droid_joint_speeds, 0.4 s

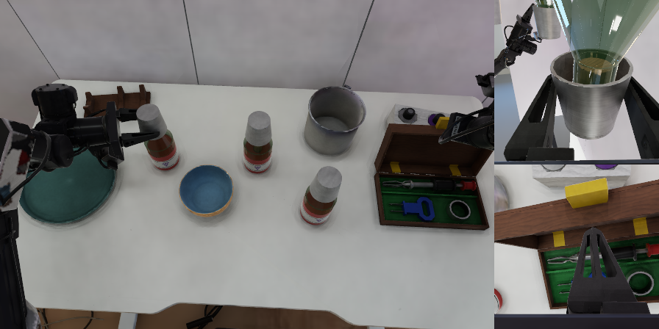R joints -12 125 -90 24 7 1, 477 -412 168, 54 1 -84, -16 -98 -12, 0. L joints 6 141 -75 -33 -77 -151, 484 214 157, 28 -95 -13, 95 29 -7, 54. Camera 52 -4 790, 48 2 -88, 4 -100 0

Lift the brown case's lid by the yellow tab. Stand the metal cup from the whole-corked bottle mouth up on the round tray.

[-0.21, 0.13, -0.19, 0.61, 0.27, 1.46, 0.76, 0.16, -0.23, 0.05, 0.05, 0.06, 1.10, 0.86]
